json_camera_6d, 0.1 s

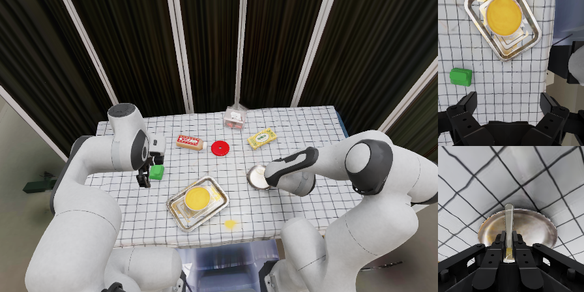R 244 141 1194, -29 33 90, -58 69 -44, 8. L -253 105 917, 0 61 79, 4 79 -61, 85. Camera 1108, 0 -57 -82
{"right": {"position": [0.244, 0.141, 1.194], "rotation": [0.763, 0.646, 0.004, -0.579, 0.687, -0.438], "gripper": 0.008}, "left": {"position": [-0.253, 0.105, 0.917], "rotation": [0.999, -0.030, 0.023, 0.038, 0.792, -0.609], "gripper": 0.085}}

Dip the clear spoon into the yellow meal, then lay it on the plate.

{"right": {"position": [0.232, 0.155, 1.199], "rotation": [0.760, 0.650, 0.017, -0.566, 0.675, -0.474], "gripper": 0.000}, "left": {"position": [-0.253, 0.105, 0.917], "rotation": [0.999, -0.030, 0.023, 0.038, 0.792, -0.609], "gripper": 0.085}}
